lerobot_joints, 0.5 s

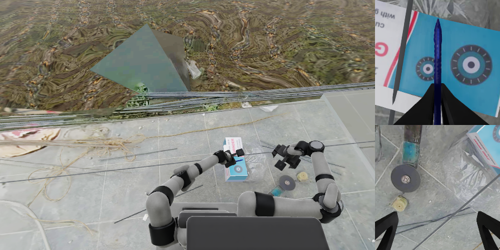R joints -36 87 -30 -88 -18 -58 -70, 380 -453 344, -1 1 -100, 67 75 0, 89. L joints -34 -17 -58 -53 5 44 -27, 463 -215 146, 14 -48 -87, -96 -27 -1, 7. Camera -108 50 1405, 57 3 -82, 2 -100 -2
{"right_j1.pos": -36.0, "right_j2.pos": 86.6, "right_j3.pos": -29.8, "right_j4.pos": -88.3, "right_j5.pos": -17.7, "right_j6.pos": -57.7, "right_j7.pos": -70.0, "right_grip.pos": 99, "left_j1.pos": -33.6, "left_j2.pos": -16.6, "left_j3.pos": -58.2, "left_j4.pos": -53.2, "left_j5.pos": 5.0, "left_j6.pos": 44.1, "left_j7.pos": -26.8, "left_grip.pos": 8}

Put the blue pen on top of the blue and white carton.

{"right_j1.pos": -36.0, "right_j2.pos": 86.6, "right_j3.pos": -29.8, "right_j4.pos": -88.3, "right_j5.pos": -17.7, "right_j6.pos": -57.7, "right_j7.pos": -70.0, "right_grip.pos": 99, "left_j1.pos": -33.1, "left_j2.pos": -20.8, "left_j3.pos": -56.4, "left_j4.pos": -45.7, "left_j5.pos": 0.5, "left_j6.pos": 39.4, "left_j7.pos": -29.5, "left_grip.pos": 0}
